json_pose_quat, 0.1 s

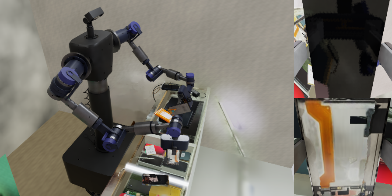R 595 -277 56, -2 11 -99, -97 -25 0, 71. L 569 -5 217, 0 -100 0, -49 0 87, 70. Camera 775 -1243 1141, -28 78 -56, 94 34 0
{"right": {"position": [0.595, -0.277, 0.056], "rotation": [0.037, -0.788, 0.613, 0.044], "gripper": 0.071}, "left": {"position": [0.569, -0.005, 0.217], "rotation": [0.684, 0.684, -0.179, 0.181], "gripper": 0.070}}

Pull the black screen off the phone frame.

{"right": {"position": [0.597, -0.289, 0.028], "rotation": [-0.002, -0.792, 0.610, 0.004], "gripper": 0.058}, "left": {"position": [0.569, -0.001, 0.212], "rotation": [0.702, 0.702, -0.083, 0.084], "gripper": 0.059}}
